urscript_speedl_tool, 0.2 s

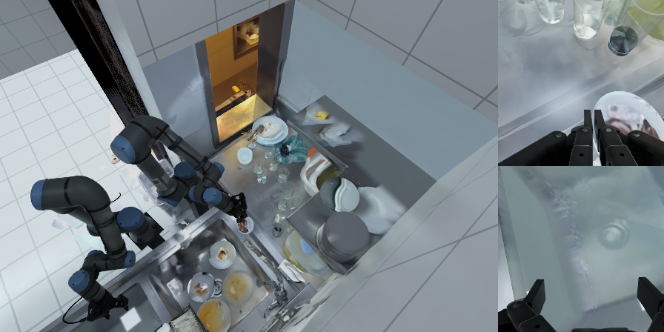R -610 1472 49, 27 89 -37, -92 12 -38, 88. L -11 1378 505, 49 87 1, 20 -10 -97, 5. Camera 1900, 1 86 51, 100 -1 0

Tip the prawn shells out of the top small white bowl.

speedl(in_tool([0.000, 0.000, 0.000, 0.00, 0.00, 0.00]), a=5) # right
rq_move(0) # right
speedl(in_tool([-0.242, 0.254, 0.207, -0.14, -0.72, 0.90]), a=5) # left
rq_move(255) # left
